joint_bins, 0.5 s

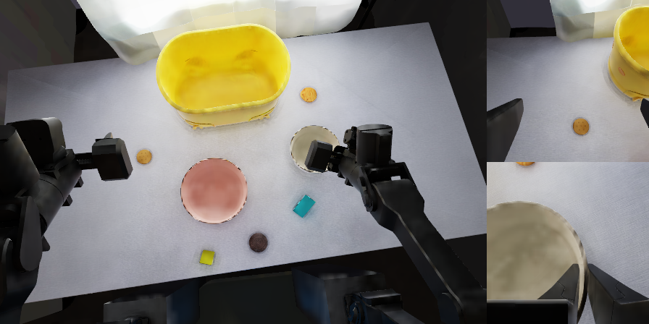R joints 1 82 43 -16 0 20, 348 -246 58, 57 1 -82, -27 -94 -20, 4. L joints 0 71 74 -44 1 0, 356 246 266, 76 -2 -65, -2 -100 1, 86. Camera 157 -4 757, 27 -3 -96, -10 -99 0

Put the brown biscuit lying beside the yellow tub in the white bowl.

127 129 128 129 127 128 56 128 128 128 128 128 128 255
